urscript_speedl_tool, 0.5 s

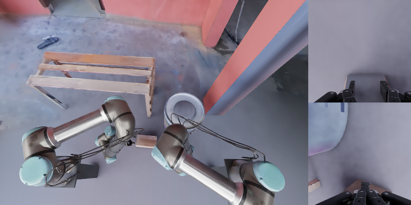R 50 1283 226, -21 80 57, -8 57 -82, 0. L -180 1286 259, 46 89 -4, 10 0 100, 48. Camera 1339, 0 90 44, 100 0 0

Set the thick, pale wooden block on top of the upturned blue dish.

speedl(in_tool([-0.003, -0.002, 0.003, 0.00, 0.00, 0.00]), a=5) # right
rq_move(254) # right
speedl(in_tool([0.000, 0.000, 0.000, 0.00, 0.00, 0.00]), a=5) # left
rq_move(112) # left
